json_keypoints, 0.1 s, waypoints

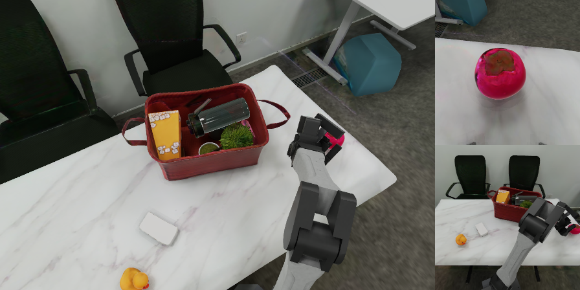R 154 -518 39, -25 -76 -60, -97 25 9, 74. Camera 158 5 775, 33 -39 -86, -76 -65 0
{"arm": {"points": [183.7, -427.1, 111.4, 199.1, -529.6, 34.9, 108.4, -506.5, 43.4]}}

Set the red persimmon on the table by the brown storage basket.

{"arm": {"points": [185.4, -444.2, 110.5, 203.6, -553.4, 44.4, 112.9, -528.7, 45.5]}}
